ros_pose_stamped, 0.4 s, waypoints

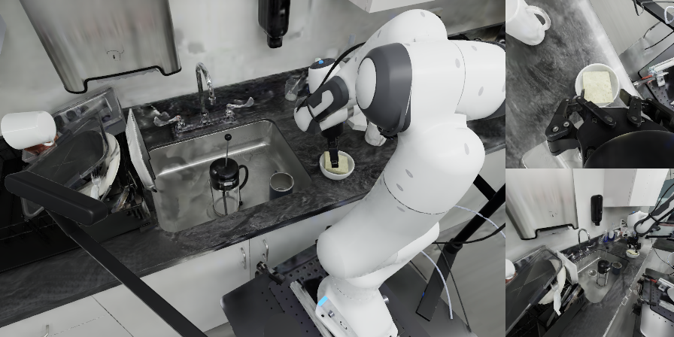R 354 -220 83, -17 -19 -97, -79 61 2, 81. Camera -167 375 863, 58 -32 -75, -48 -88 0
pose: {position: {x: 0.3539, y: -0.2201, z: 0.0829}, orientation: {x: 0.440, y: -0.889, z: 0.050, w: 0.119}}
gripper: {position: 0.0807}

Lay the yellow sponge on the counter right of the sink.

pose: {position: {x: 0.3524, y: -0.2275, z: 0.0768}, orientation: {x: 0.455, y: -0.881, z: 0.060, w: 0.117}}
gripper: {position: 0.0802}
